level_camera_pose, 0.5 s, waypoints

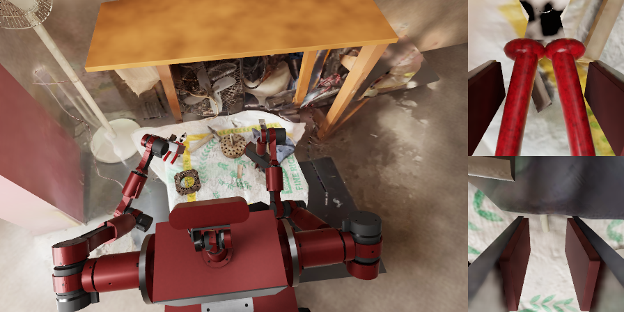R 97 1219 654, -1 100 0, 75 0 -66, 23. L -328 1173 763, 21 86 46, 91 -1 -42, 51. Camera 1256, -2 86 51, 100 3 0
R524805413499600500575500434023 L418793441521586546591499458051

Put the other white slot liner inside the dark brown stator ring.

R524811413499600500575501434022 L418793441521586546591499458010
